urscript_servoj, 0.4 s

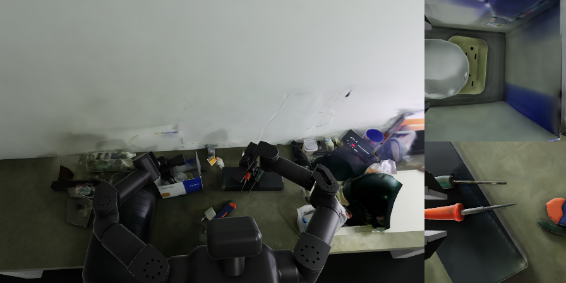R joints -78 -38 85 -89 16 -3 84, 497 -141 125, 6 -4 -100, 59 81 0, 39. L joints -89 52 -106 -88 39 32 -49, 508 242 77, 6 -35 -94, -98 -19 1, 79. Camera -102 43 1290, 57 -1 -82, -5 -100 -2
servoj([-1.3571, -0.6677, 1.4785, -1.5599, 0.2859, -0.0442, 1.4643]) # right
rq_move(162) # right
servoj([-1.5570, 0.9152, -1.8487, -1.5304, 0.6748, 0.5575, -0.8597]) # left
rq_move(67) # left

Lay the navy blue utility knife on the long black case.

servoj([-1.2310, -0.6433, 1.5027, -1.9630, 0.3745, 0.5237, 1.5181]) # right
rq_move(126) # right
servoj([-1.7346, 0.9717, -1.8155, -1.6550, 0.6911, 0.6937, -0.9804]) # left
rq_move(66) # left
